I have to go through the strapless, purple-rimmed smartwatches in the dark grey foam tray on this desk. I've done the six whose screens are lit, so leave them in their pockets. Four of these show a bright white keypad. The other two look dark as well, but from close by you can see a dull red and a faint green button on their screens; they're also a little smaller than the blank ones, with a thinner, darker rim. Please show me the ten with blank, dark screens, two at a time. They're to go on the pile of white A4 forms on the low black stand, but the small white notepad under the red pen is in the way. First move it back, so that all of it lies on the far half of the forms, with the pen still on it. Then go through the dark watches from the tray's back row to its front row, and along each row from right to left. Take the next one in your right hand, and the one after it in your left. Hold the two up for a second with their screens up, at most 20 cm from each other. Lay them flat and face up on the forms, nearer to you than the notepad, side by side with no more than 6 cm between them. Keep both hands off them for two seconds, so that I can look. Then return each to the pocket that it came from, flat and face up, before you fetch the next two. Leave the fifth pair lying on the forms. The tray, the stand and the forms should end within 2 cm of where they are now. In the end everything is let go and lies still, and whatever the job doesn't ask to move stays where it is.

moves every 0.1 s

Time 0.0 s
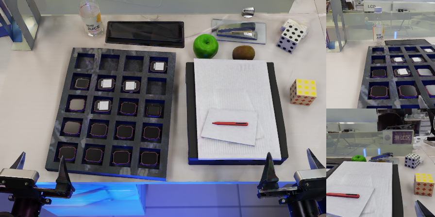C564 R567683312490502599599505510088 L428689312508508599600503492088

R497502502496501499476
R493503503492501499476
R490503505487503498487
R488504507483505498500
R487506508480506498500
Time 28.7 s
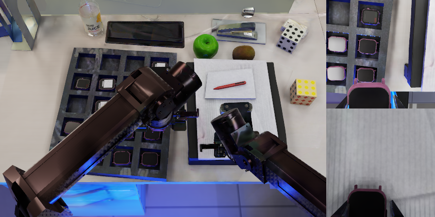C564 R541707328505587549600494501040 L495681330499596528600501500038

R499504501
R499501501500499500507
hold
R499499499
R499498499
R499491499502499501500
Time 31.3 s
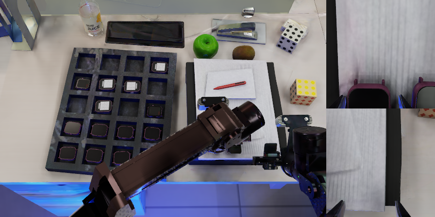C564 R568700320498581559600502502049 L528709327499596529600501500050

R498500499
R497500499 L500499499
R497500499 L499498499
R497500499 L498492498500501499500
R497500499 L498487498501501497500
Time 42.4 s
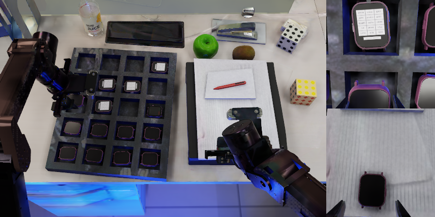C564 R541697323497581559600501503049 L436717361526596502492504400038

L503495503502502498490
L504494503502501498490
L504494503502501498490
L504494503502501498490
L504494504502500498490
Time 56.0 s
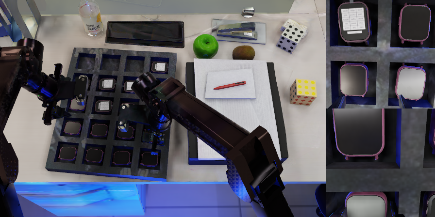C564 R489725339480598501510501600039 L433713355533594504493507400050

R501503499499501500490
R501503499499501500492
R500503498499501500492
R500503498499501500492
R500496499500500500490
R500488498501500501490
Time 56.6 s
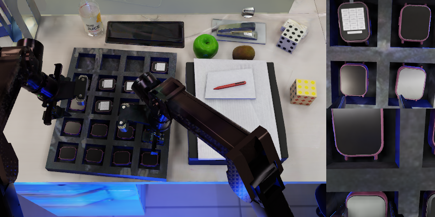C564 R489725339480598501511501599038 L433713355533594504493507400050

R502475498503501503490 L507500498
R502462498505502505490 L513501496
R508459499504509503490 L525501492
R515465498501515501490 L533501489
R522474496499520499490 L536501489
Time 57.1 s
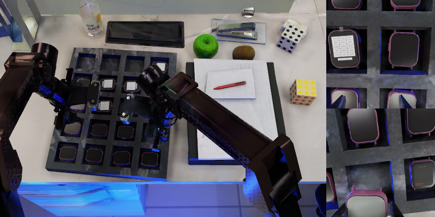C564 R492711338477597508523498597038 L443714351534594504492507401050

R524479497499522499490 L535502490
R523481498499523499490 L533503490
R523482498499523499490 L532502490
R524484497499523499490 L527502491
R524486497499523499490 L523501493
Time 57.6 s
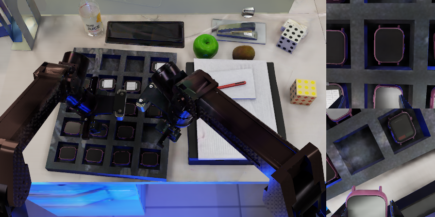C564 R502704336482598512553499585038 L458714346534594504491507401050

R523489497499523500490 L519502495
R521492498500522500490 L517502496
R515494500500515500490 L511501497
R511494501500512500490 L509501498
R511495500500511500490 L508501498
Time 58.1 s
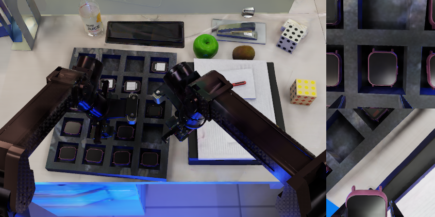C564 R511701335487598514576501565038 L466715343534594504492507401050

R512495499500511500490 L508501498
R511495499501510500490 L508501499
R508495500501507500490 L505501500
R507495501501507500490 L505501499
R508495501501507500490 L505501499
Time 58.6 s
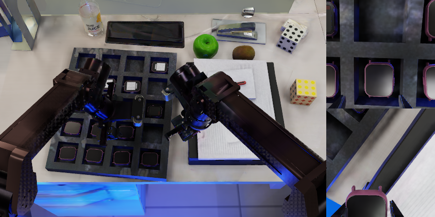C564 R514701334489598515584501555038 L469715342534594504493507401050

R509495500501507499490 L505501499
R506496501501505499490 L503501500
R503497501
R502497501
R502497501
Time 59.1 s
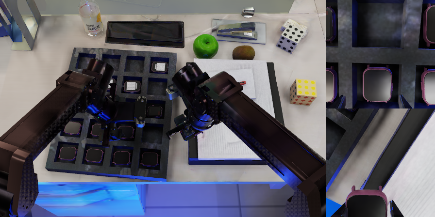C564 R516700334490598516587501550038 L471715341533594504493507400050

R502497501
R501497501
R501498501
hold
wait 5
L501504498499501500493
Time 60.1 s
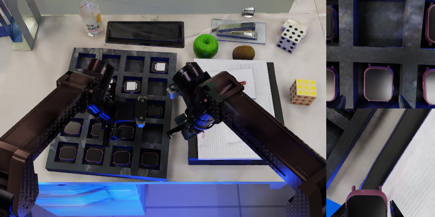C564 R516700334491598516587500550038 L470715341533594505493507401048

L502507496498501500493
L503513496497501501500
L503519497496501501500
L501519498495501501500
L500516499496500501500
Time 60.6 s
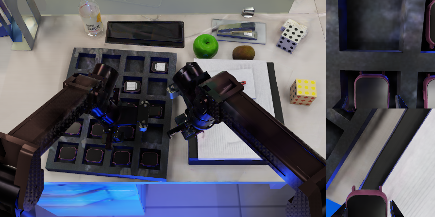C564 R516700334491598516587500550038 L471721340531595500492503400043

L500510500
L500506500498500500500
L500505500
L500505500
L500508499498500501494
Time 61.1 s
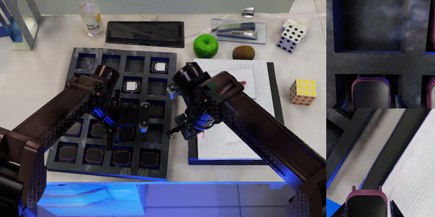C564 R516700334491598516587500550038 L471723340531595499492501400042

L501511499497501501494
L500509500
L500505500
L500505500499500500491
L500505500499500500491
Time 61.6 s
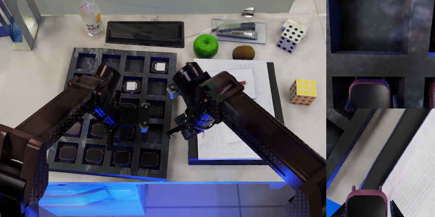C564 R516700334491598516587500550038 L471724340530595497492500400038

L500505500499500500492
L500505500
L500504500
R505496498500503500490 L500497500501500500490
R511492496500507500490 L501490500503500499490
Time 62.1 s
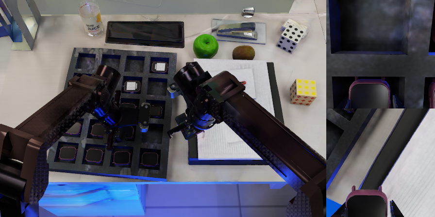C564 R517698334491598517588500548038 L471724340530595497492500400038

R522487493500513500490 L502476500506499498490
R529484491499517500490 L503463499508497497490
R530483491499518499490 L507461496505489498490
R527485491499518499490 L510469491501482500490
R523489491498515499490 L511477488498478500490
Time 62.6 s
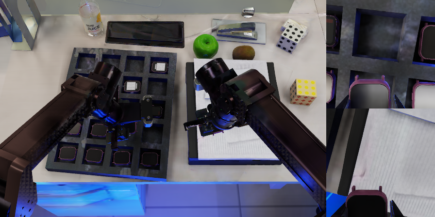C564 R529689331495598520597500525038 L475712338532595508506507400038

R520491492498513499490 L510480488498476500490
R516493494499510499490 L510481489499476500490
R513493495499509500490 L510482490499476500490
R511495496499507500490 L511482490499476500490
R510496496499506499490 L510482490499475500490
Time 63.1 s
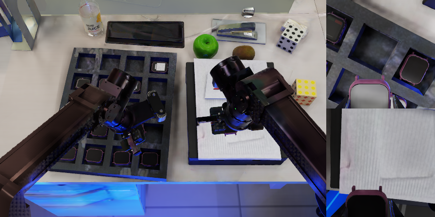C564 R536685329498598519599500511038 L481705333526595516540505408038

R508497497500505499490 L509481490499475500490
R507497498500505499490 L509480491500475499490
R507498498499504500490 L509480491500475499490
R507498498499504500490 L509480490500475499490
R506497498499504500490 L508481490500475500490
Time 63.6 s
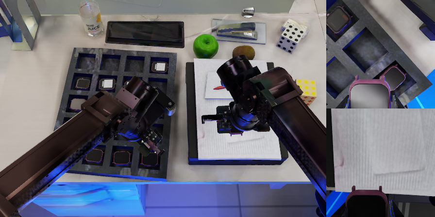C564 R539683328499598520600500505038 L487698328519595523570504429038

R504497498499504500490 L508481490500475500490
R504499498 L508481490500475499490
R503500498 L508482490499475499490
R501501499 L507483490499475500490
L507484490500476500490
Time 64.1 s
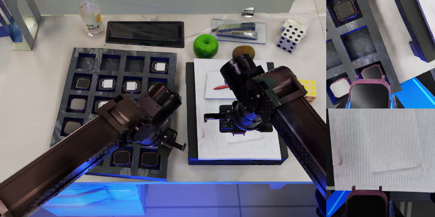C564 R540682328500598520600500502038 L493691324511595528591502458038

L506484490500476500490
R501502499 L505486492500478500490
R501502500 L501489494500483501490
L500490495500486501490
L500490496501488501490
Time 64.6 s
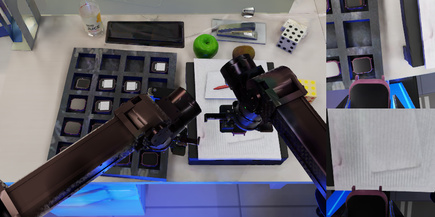C564 R540682328500598520600500502038 L497686320504596528599501483038

L500491496501489501490
L499492497501490501490
L499492497501490501490
L499492497501491501490
L499492497501492501490
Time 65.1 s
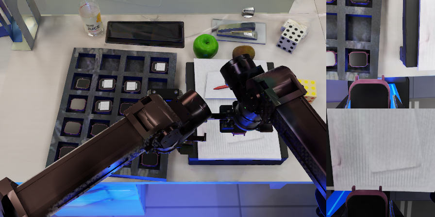C564 R540682328500598519600500501038 L499684318501596528600500497038

L497494499502495501490
L496495500502497501490
L496496501
L496496501
L496496501
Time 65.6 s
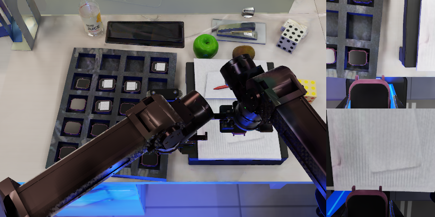C564 R540682328500598519600500501038 L499684318500596528600500500038

L496496501
L497496501
L498497500
L499497500
L499498500
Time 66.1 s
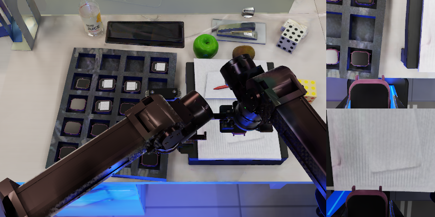C564 R540682328500598519600500501038 L498683318499596530600501500038

hold
hold
hold
hold
hold
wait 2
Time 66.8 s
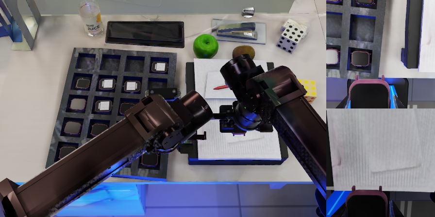C564 R540682328500598519600500501038 L498683318499595530600501500038

hold
hold
hold
hold
hold
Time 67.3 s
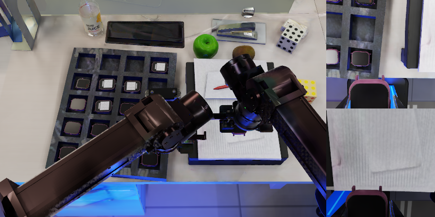C564 R540682328500598519600500501038 L498683318499595530600501500038

hold
hold
R500505499
R500511499
R499520501
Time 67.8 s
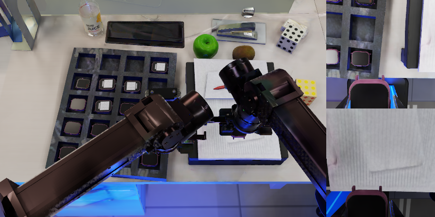C564 R541687327501599517600499502038 L498683318499595530600501500038

R498525502
R498529503
R498529504503500501490
R498527504503500501490
R498524504503500501490
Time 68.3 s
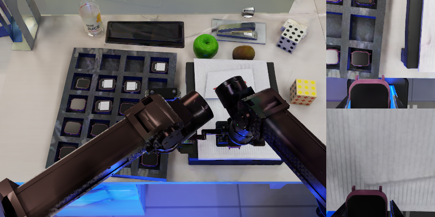C564 R541702326501599517600499502038 L498683318499595530600501500038

R498518505503500501490
R499514505503500501490
R499510504
R499508503
R499505503501501500514
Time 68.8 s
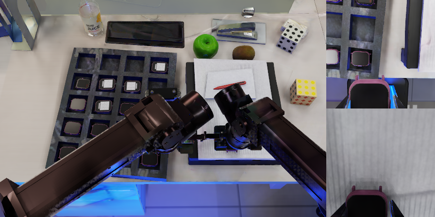C564 R541708327500598518600500501040 L498683318499595530600501500038

R499504502
R500502502501500500507
hold
R500498502
R500497501
R500490501503500501500
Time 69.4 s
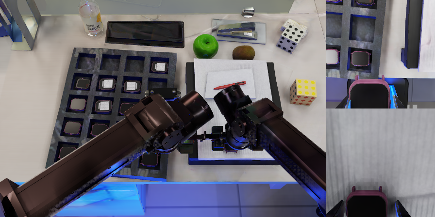C564 R541708327500598519600500501049 L498683318499595530600501500038

R500483501506500502500
R507478505507500503500 L505503501
R514477508507500503500 L510507503
R524485512505499502500 L520514506
R528492515503498501500 L527520508500500499490
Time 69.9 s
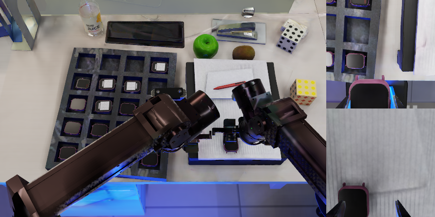C564 R548701330497596526600503500049 L502686320499595530600501500038

R527497516502498501500 L531521508
R522497515503498501500 L531520509501500498490
R517498513503498501500 L531521509
R515498511502498501500 L531521509
R512498510502498501500 L531521508501499498490
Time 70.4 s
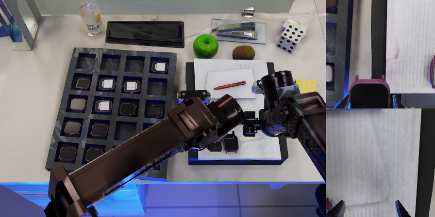C564 R559701335496596528600504500049 L517695324501595531600499500038

R509498509502498501500 L530521507
R507498508502498501500 L527521508
R506497507 L523523506
R505497507 L514522503499500502490
R504497506 L508519501499500503490
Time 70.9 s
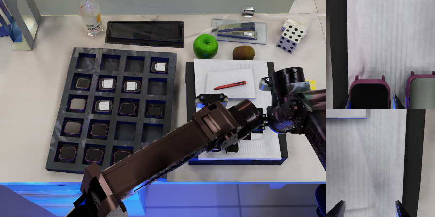C564 R563701337496596528600504501049 L527705327501595531600499500038

R504498505 L503515500499500503490
R504498505 L501513499
R503498506 L501509499499500502514
R503498506502499501500 L502507500
R501498505 L500506499499500501507
